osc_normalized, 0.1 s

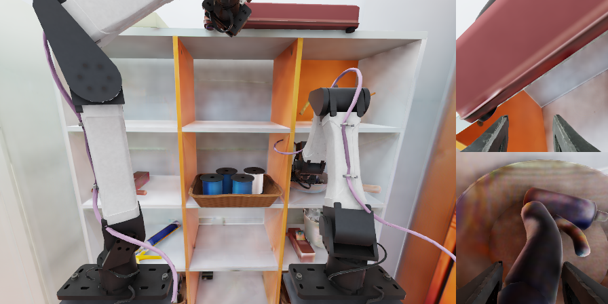R 488 -325 366, 82 -31 -49, -35 -94 0, 45. L 290 15 890, 100 1 -6, -3 -80 -61, 33. Camera -299 13 676, 97 -1 -24, -1 -100 1

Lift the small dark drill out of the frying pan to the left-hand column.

[-0.001, 0.000, 0.006, 0.000, 0.000, 0.000, 1.00, 0.000, 0.000, 0.000, 0.000, 0.000, 0.000, 0.25]
